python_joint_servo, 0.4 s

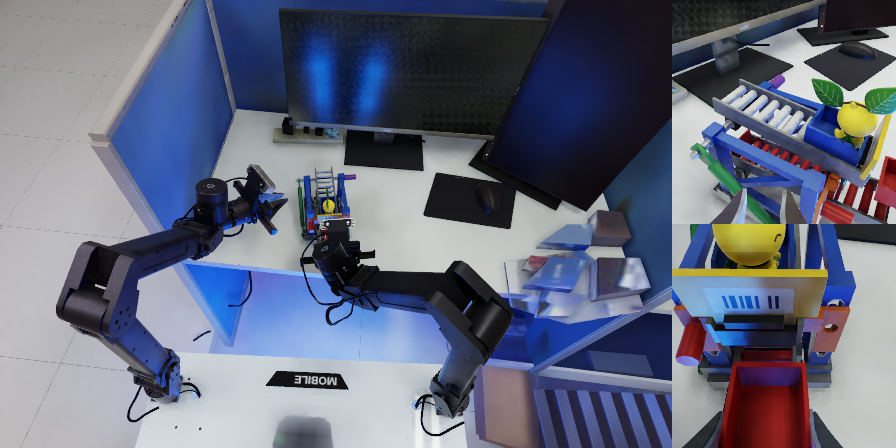R joints 51 95 45 15 35 24, 336 -41 107, 85 14 -50, 16 -99 -1, 37. L joints -17 91 47 27 34 13, 405 90 187, 61 -74 -28, -78 -63 -3, 16. Camera -171 -44 946, 56 0 -83, 4 -100 3
right.servo_j([0.890, 1.653, 0.781, 0.266, 0.612, 0.414])
right.gripper.move(0.037)
left.servo_j([-0.292, 1.587, 0.820, 0.465, 0.586, 0.223])
left.gripper.move(0.016)

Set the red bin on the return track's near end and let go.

right.servo_j([0.864, 1.748, 0.846, 0.291, 0.591, 0.400])
right.gripper.move(0.025)
